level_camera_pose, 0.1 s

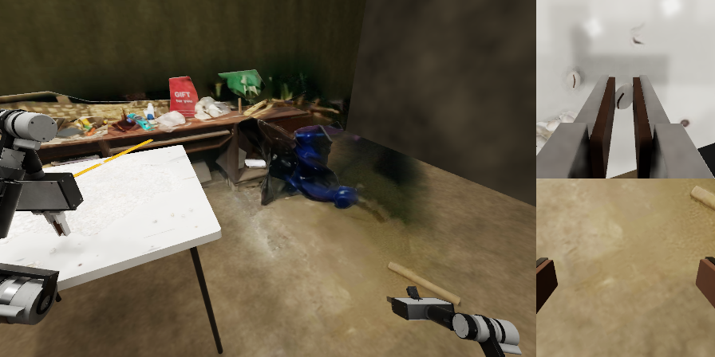R 466 808 568, -1 69 73, 100 1 1, 74. L -539 453 517, 0 100 1, 100 0 1, 9. Base. Camera 517, 0 49 87, 100 0 0
R617702392499569573600501501074 L365613379500600501600500501009 B500500500

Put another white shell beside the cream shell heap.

L352615375500600501600500499004
